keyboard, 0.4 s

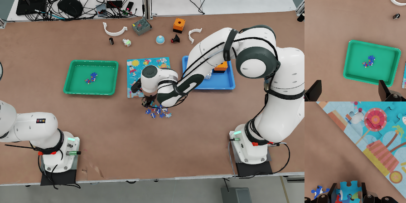R -22 1049 464, -1 100 1, 62 -1 78, 41. L -513 570 743, -4 100 0, 99 4 14, 90. Camera 1076, -1 91 41, 100 1 0

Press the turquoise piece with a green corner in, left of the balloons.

R> a14 r14 w65 q9 x10
